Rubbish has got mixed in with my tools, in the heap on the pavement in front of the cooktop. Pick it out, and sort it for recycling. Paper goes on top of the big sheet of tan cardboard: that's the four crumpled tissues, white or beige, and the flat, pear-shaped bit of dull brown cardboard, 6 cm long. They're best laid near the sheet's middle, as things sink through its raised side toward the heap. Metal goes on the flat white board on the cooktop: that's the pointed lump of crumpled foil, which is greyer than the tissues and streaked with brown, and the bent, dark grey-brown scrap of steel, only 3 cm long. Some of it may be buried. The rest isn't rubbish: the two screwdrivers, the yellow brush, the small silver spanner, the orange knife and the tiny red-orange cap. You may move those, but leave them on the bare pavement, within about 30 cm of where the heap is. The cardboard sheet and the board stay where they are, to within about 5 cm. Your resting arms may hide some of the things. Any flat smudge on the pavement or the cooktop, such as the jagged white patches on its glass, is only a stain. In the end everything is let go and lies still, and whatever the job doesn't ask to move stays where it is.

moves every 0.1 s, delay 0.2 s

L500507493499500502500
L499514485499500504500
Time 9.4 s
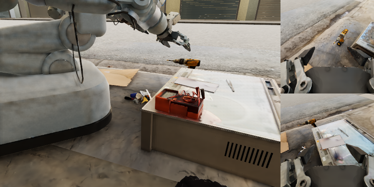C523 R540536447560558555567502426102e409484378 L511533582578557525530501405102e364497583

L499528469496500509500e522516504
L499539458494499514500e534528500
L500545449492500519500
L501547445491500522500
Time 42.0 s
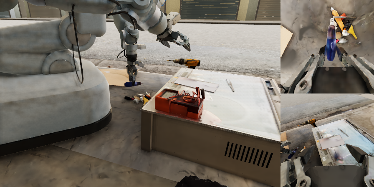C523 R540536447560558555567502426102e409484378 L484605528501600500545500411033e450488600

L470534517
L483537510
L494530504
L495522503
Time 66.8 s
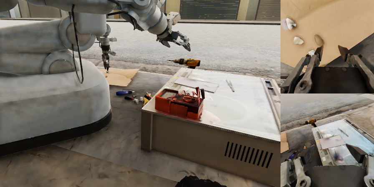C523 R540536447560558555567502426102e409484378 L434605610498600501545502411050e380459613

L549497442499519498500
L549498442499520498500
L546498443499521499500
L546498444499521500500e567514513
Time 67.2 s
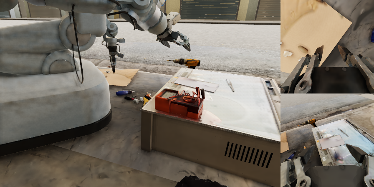C523 R540536447560558555567502426102e409484378 L451603586499600501521501402050e387470612

L545497447500521500500
L545497448501521499500
L543498447500520499500
L543499448500518500500
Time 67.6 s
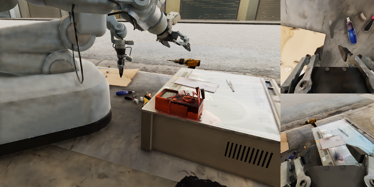C523 R540536447560558555567502426102e409484378 L468603562500600500492500400050e412479613

L543500451501517500500e586500481
L545500451501516499500e583498473
L545501452501514499500
L543507453501509500500
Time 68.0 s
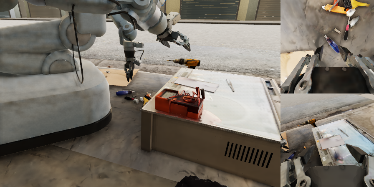C523 R540536447560558555567502426102e409484378 L484603539500600499467499406050e443482606

L540513454501505500500e555508457
L531521468
L522527480
L510526493
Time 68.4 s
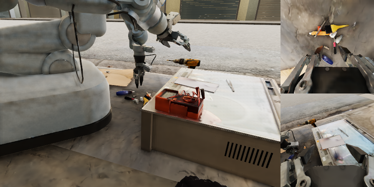C523 R540536447560558555567502426102e409484378 L499606518500600499455499411050e466484591

L503520498e517495485
L501511502e515489492
L502503505
L501500503
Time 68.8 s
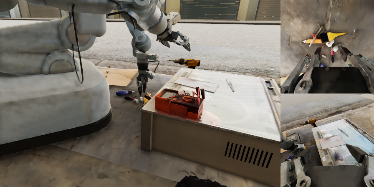C523 R540536447560558555567502426102e409484378 L502615513500600499455499410050e473487582

hold
hold
L500501501500505500494
L498502502500511500494
L498503504500514500489e517481493
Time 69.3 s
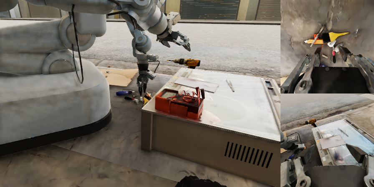C523 R540536447560558555567502426102e409484378 L503615514500600500454500411049e475485581

L498504505500515500493e521478490
L501505507501509499495
L500507505
L500506501e508496492
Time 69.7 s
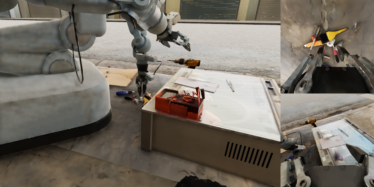C523 R540536447560558555567502426102e409484378 L502617515500600499439499421039e480480579

L500507499e510495490
L502507502
L501506503
L500506501
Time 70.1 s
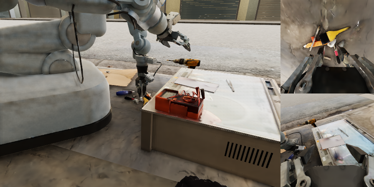C523 R540536447560558555567502426102e409484378 L502619515500600499438499421038e482479576

L500507500
L500507499
L500505500e504500494
L500504499e504499495
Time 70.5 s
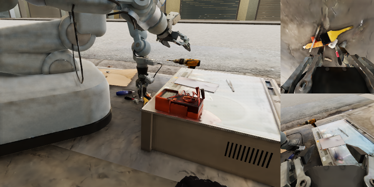C523 R540536447560558555567502426102e409484378 L502622516500600499438500421038e482480575

hold
hold
hold
hold
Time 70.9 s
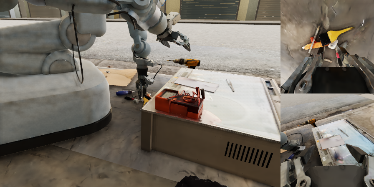C523 R540536447560558555567502426102e409484378 L502623516500600500438500421038e483480574

L500500500500500500494
L500500500500500500494
L500500500500500500488
L500500500500500500488
L500500500500500500488
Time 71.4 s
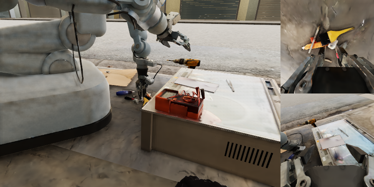C523 R540536447560558555567502426102e409484378 L502623516500600499438500421032e483480574

L500500500500500500488
L500500500500500500489
L500500500500500500491
L500500500500500500494
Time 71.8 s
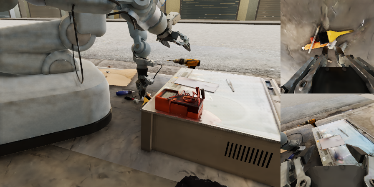C523 R540536447560558555567502426102e409484378 L502623515500600499438500421020e483480574

L500500500500500500494
L497496503500500500504
L495493505
L495483506
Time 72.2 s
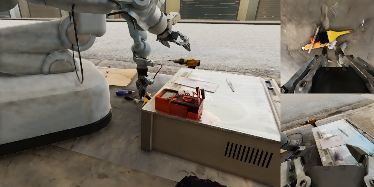C523 R540536447560558555567502426102e409484378 L502623516500600499438500421020e483479574

L496476504
L498466501
L499460499
L501465498
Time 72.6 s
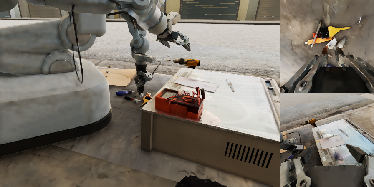C523 R540536447560558555567502426102e409484378 L500616518500600500439500421020e482475578

L501473498
L500486499e505485499
L501494500e505490497
hold
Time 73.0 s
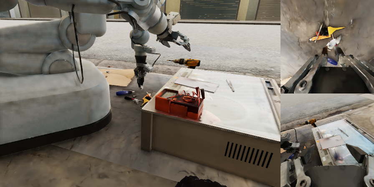C523 R540536447560558555567502426102e409484378 L500604518500600499439500421020e483467582

hold
hold
hold
hold
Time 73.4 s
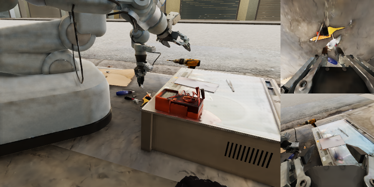C523 R540536447560558555567502426102e409484378 L500604518500600499438500421020e483464582

hold
L494500509
L489500518500499500500
L478501538501497500500
L470500550500496500500
L462501560500494501500e470478535
L460500562500493501500e467477533
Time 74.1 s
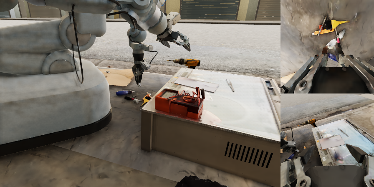C523 R540536447560558555567502426102e409484378 L495604528501600499441500420020e478462589

L460500565501492500500
L459500565501491500500
L459500563501491501500
L460499564501491501500
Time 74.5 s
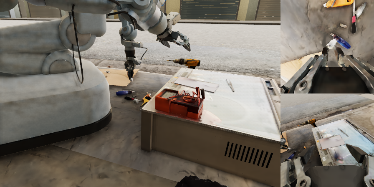C523 R540536447560558555567502426102e409484378 L481604554501600499449500414020e464454603

L462499565501490500500
L461500566501490500500
L462501567501490500500e442489516
L462500568501490500500e441491513
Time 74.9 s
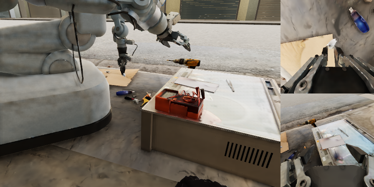C523 R540536447560558555567502426102e409484378 L466603579500600499461499408020e445447614

L462500568501490500500
L463500568501491500500
L462503570501492500500
L462506571502493500500e465504501
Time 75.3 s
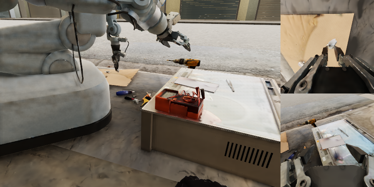C523 R540536447560558555567502426102e409484378 L452603605500600499473499404020e425443620

L463514568502494501500e476514500
L465522563502495501500
L475530548502498500500
L482536533
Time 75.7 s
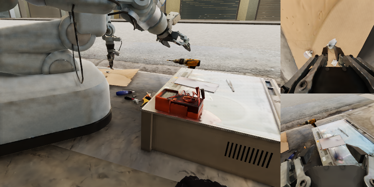C523 R540536447560558555567502426102e409484378 L439607630500600498482499402019e414446620

L491531515
L495523508
L498512502500500501521
L500504501500500500521
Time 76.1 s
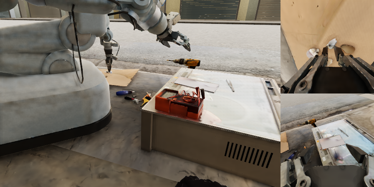C523 R540536447560558555567502426102e409484378 L434619641501600500484500401019e420456620

L501500502501500500516e495501500
hold
hold
hold
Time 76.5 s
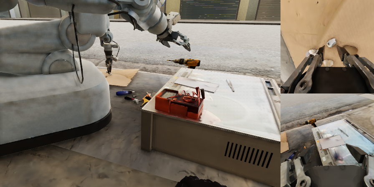C523 R540536447560558555567502426102e409484378 L434621642500600500484500401039e420458619

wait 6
R495505507499498501500 L499490500
R490509513498497502500 L499479500
R479517527496492504500 L501466500
R471523538493488506500e530492476 L503459499
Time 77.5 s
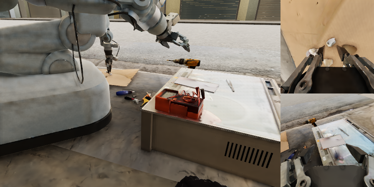C523 R539537448558559556568502427102e410484376 L433619642500600500483500401039e418456620

R465528547490483508500e553495467 L504467498
R461530551488480509500 L505477497e474486498
R461530551486477509460 L502489498e483494498
R461529552485476508460e688453468 L504496499
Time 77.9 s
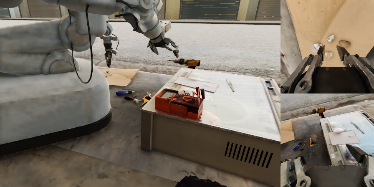C523 R528548462542571556580501440102e427481367 L433606642499600501483501401039e409446620

R457537545479472507460e718444512 L504499499
R472528523483481504469e644463527
R477534518478479503481e653461561
R484531506479483501491e630459560
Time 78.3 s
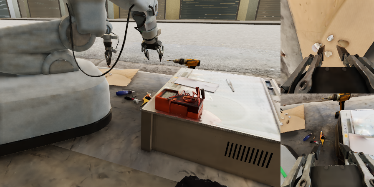C523 R515556484518581556593505462056e475475358 L433604642500600500484500401039e405445620

R479544511471476499500e656454605
R474558515463469497500e675440661
R473576516457462493500e673436708
R477593511450455487500e660424751
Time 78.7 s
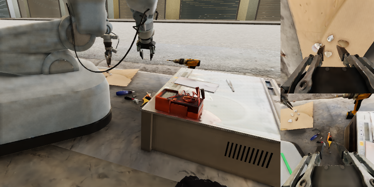C523 R505558499505582557596512474043e500477369 L433604642500600500484500401039e405445620

R494613496446451479500e632418770
R518628480445450470500e591414776
R549635468452456465500e548427742
R573627470463466464500e507451693
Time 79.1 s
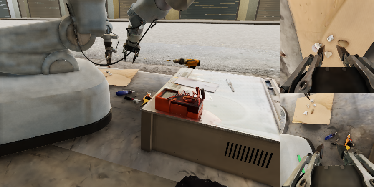C523 R478571519478588543597524500043e529482407 L433604642500600500484500401039e405445620

R575597483479481473500e484480621
R543559498494495488500
R510533497
R498522498
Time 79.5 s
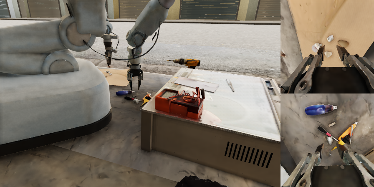C523 R491610512498600502595501530043e538471465 L433604642500600500484500401039e405445620

R500511500
R500505500e498500506
Re499497506
hold
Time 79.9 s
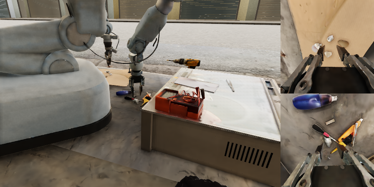C523 R492618511499600501595501530043e536475467 L433604642500600500484500401039e405445620

R502500500
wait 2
R500501499500496500500
R499503497500493500500
R499504496500492500500
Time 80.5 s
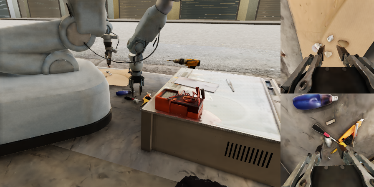C523 R492618511499600501595501531043e536475468 L433604642500600500484500401039e405445620

R499504495500492499500
R499504495500492499500
R497503496500492500500
R498504497499495500500
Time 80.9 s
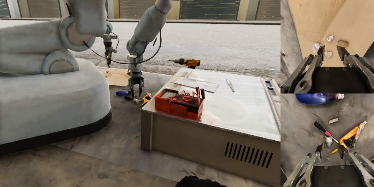C523 R492620510499600501591500541043e535474471 L433604642500600500484500401039e405445620

R499505499
R500507500
R498505498
R498505498
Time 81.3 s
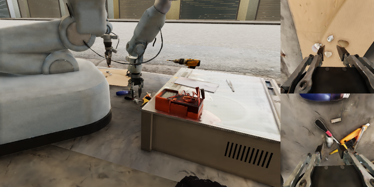C523 R491621509500600500589500546043e534474473 L433604642500600500484500401039e405445620

R498506499
R498507499e499508495
R498505499e500507494
R498505499
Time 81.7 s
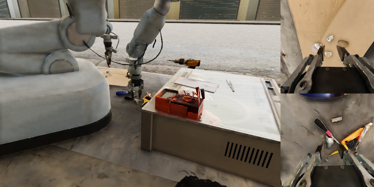C523 R492623509500600500588500547043e534475473 L433604642500600500484500401039e405445620

R498505500
R498506500
R498504500
R498504499
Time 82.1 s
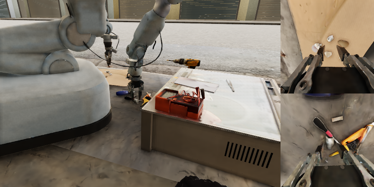C523 R492625509500600500589500546043e533478472 L433604642500600500484500401039e405445620

R498504499
R497503499
R498502499
R500500500
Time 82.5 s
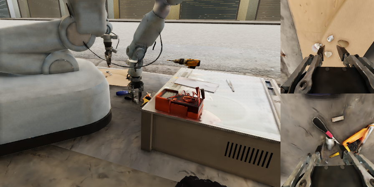C523 R492626509500600500589500546043e533478472 L433604642500600500484500401039e405445620

hold
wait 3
R500500500500500500494
R500500500500500500494
R500500500500500500488
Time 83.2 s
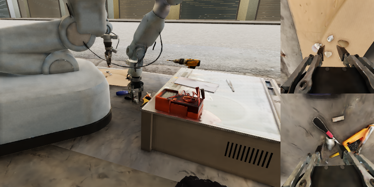C523 R491626509499600500589500546042e533478472 L433604642500600500484500401039e405445620

R500500500500500500488
R500500500500500500488
R500500500500500500488
R500500500500500500489
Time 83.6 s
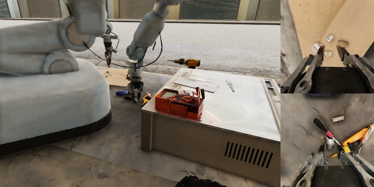C523 R491626509499600500589500546028e533478472 L433604642500600500484500401039e405445620

R500500500500500500492
R500500500500500500494
R500500500500500500494
R499495498500500500504
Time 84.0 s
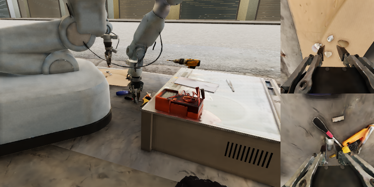C523 R491626509499600500589500546023e533478472 L433604642500600500484500401039e405445620

R497490496
R496480496
R496472498
R497462500
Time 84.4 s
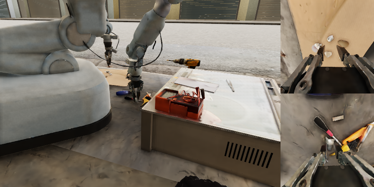C523 R491623508500600500589500546023e534476471 L434604642500600500484500401039e405445620

R497456500
R497463501
R498472501
R498485500e501484506
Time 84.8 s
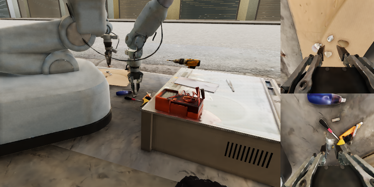C523 R491609507500600500589500546023e538467469 L434604642500600500484500401039e405445620

R498494500e499490507
hold
hold
hold
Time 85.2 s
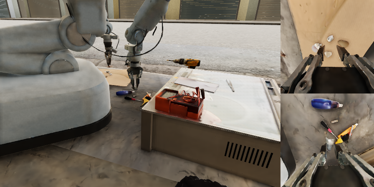C523 R490604508499600500589500546023e539462469 L434604642500600500484500401039e405445620

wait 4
R500490500500501500500
R501480500500502500500
R504461499500506500500
R507447498500508500500e509453490
